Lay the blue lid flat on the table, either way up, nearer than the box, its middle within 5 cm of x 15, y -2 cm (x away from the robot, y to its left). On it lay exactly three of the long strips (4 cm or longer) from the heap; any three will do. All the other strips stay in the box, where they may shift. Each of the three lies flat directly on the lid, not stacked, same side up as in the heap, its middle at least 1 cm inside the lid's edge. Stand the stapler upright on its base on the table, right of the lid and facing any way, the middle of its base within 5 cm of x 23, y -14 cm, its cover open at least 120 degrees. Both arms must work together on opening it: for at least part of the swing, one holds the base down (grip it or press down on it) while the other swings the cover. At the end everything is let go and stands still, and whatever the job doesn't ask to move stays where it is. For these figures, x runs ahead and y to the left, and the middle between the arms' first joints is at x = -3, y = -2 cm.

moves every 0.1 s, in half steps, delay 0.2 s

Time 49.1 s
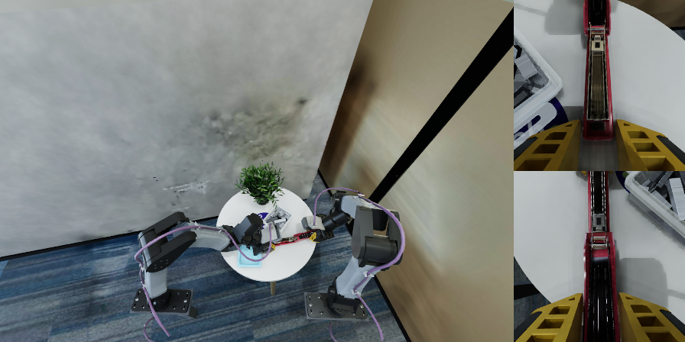C550 R555717338441581491486500599026 L519720332572569512517500401026

R492494497
R492492497
R492492497499500504517 L502500501498500499514
R492492497499500504517 L503500499498500499510
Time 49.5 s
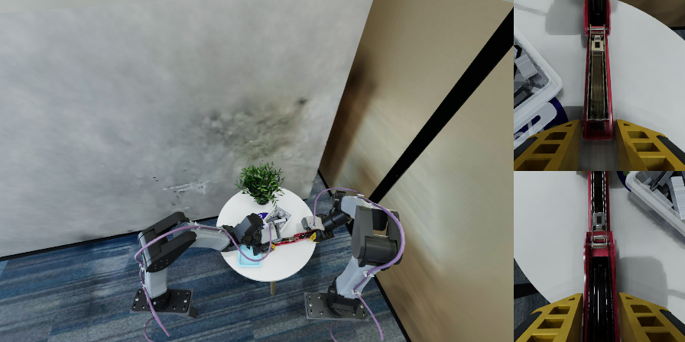C550 R556717338442581491485500599026 L519720332572569512517500401026

R498496496499500502510 L502500501499498497507
R512500496 L505496503
R515500496496502495500 L505496503
R512500496496502495500 L504496505
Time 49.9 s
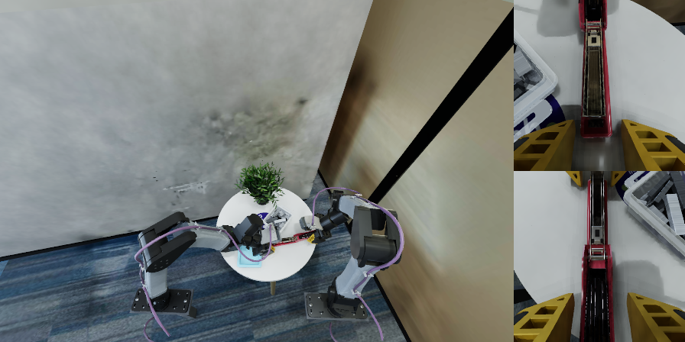C550 R553716338439579491483498599042 L518721331571570511515501401036

R512490496497502493500 L506484506500496493500
R513478495496502492500 L507472507501496491500
R515452496498502489500 L506442509503496492500
R517424500500504486500 L508410510503494492500
R519400508502510482500 L511394522504490505500
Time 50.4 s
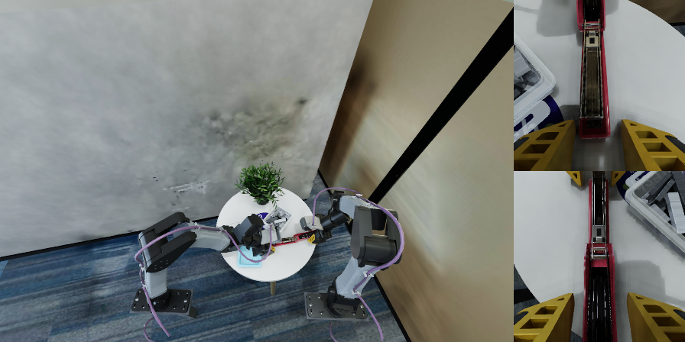C550 R553716337439579490484500599042 L519721331571570511515501401036

R519390508502518482500 L524376543505484513500
R516414498496520485500 L541396571512478515500
R512438493493520488500 L538434586514474519500
R510456492492520490500 L528478587510472524500
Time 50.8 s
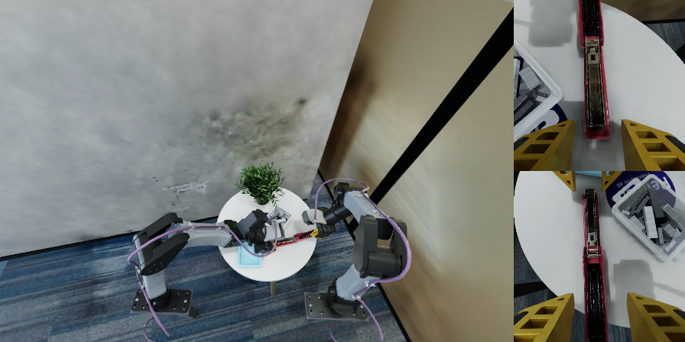C550 R555703339443582496487496599042 L522712332566574510515500401036

R509470497494514491500 L522514585509472530500
R511474502498510492500 L516518581507474529500
R508478506500506493500 L514500575510476521500
R508480506502506494500 L510482560511478512500
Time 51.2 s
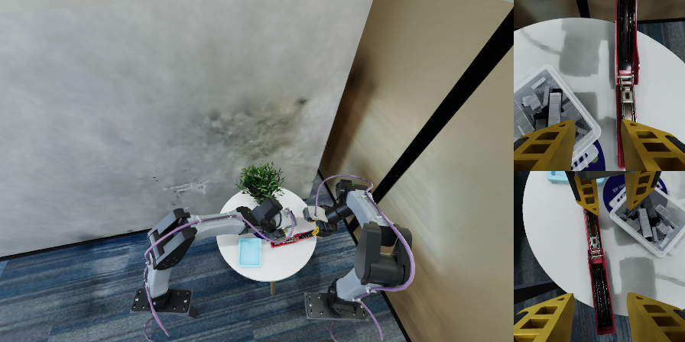C550 R555698338444583496494500600042 L529709342556581518522507403036

R508480506503504492500 L501484556509482508500
R508480506503504492500 L495490554508484506500
R508484506503504495500 L495496554507486504500
R503490502 L494494552508486503500
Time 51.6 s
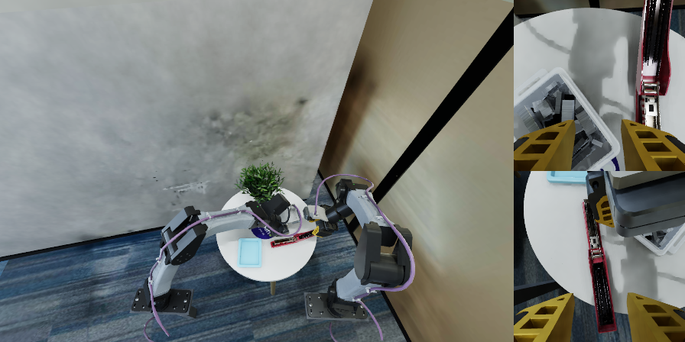C550 R555698338445583496495501600042 L532711347548585521525510404036

R503496499 L492488555509486501500
L490484558508488498500
L488484560509488497500
L488486560509488497500
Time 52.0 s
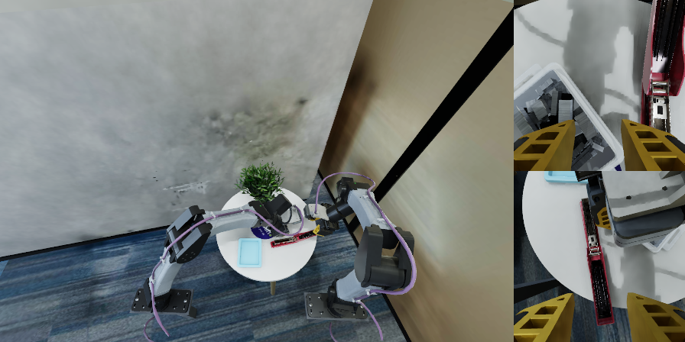C550 R556696338447585497496501600042 L531714348545587520526509404036

L492486555509490497500
L496484548509492497500
L495484547511492498500
L496482545509492497500
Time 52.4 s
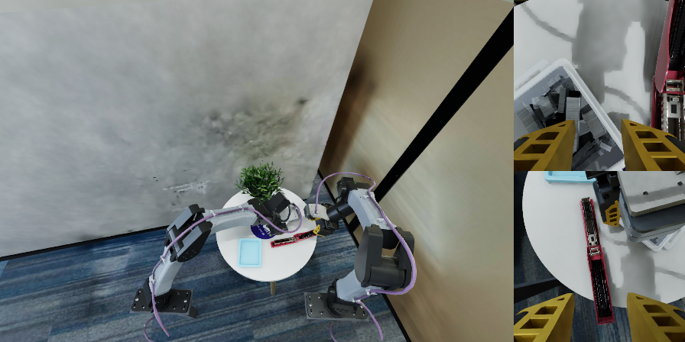C550 R556696338447585498497501600042 L530715350544587521527509404036

L496482545509490497500
L496482545509490497500
L495484540509492497500
L498486528508494498500
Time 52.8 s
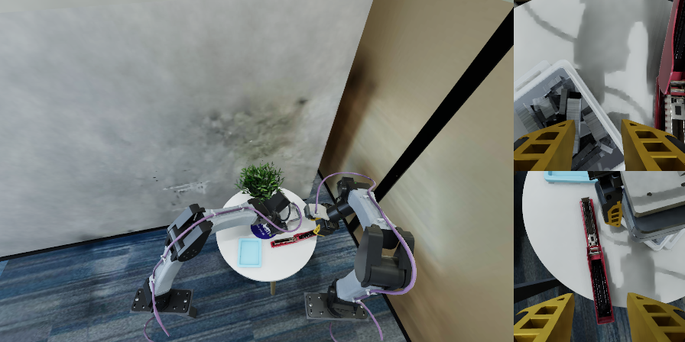C550 R556696338447585498497501600042 L530715352544587521527509404036

L503490514507498497500
L507490504
L506494502
L507494500
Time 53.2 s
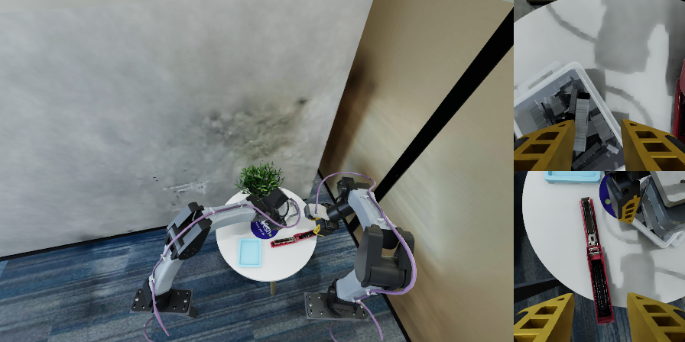C550 R556696338447585498497501600042 L529714356543587525530512406036

L507494500
L506494499
L504496498
L502498497
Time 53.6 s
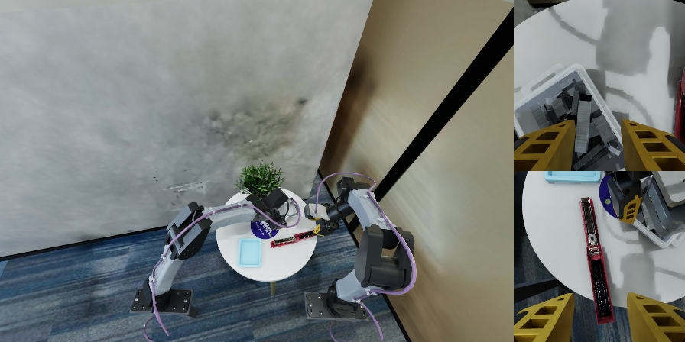C550 R556696338447585498497501600042 L529713356544586526531513406036

L501498496
L501498496
L499500494
L499500494
